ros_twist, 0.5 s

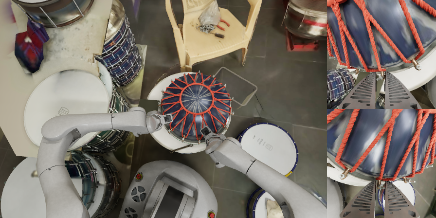R 529 -78 136, 38 1 -92, 81 -48 33, 24. L 504 237 137, 38 5 -92, -73 -59 -34, 23. Base. Camera 269 12 1204, 26 21 -94, 44 -90 -8

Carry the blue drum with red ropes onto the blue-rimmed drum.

right_twist: {linear: {x: 0.000, y: 0.001, z: 0.001}, angular: {x: 0.00, y: 0.00, z: 0.00}}
right_gripper: {position: 0.000}
left_twist: {linear: {x: 0.000, y: 0.002, z: -0.001}, angular: {x: 0.00, y: 0.00, z: 0.00}}
left_gripper: {position: 0.000}
cmd_vel: {linear: {x: 0.000, y: 0.000}, angular: {z: 0.000}}
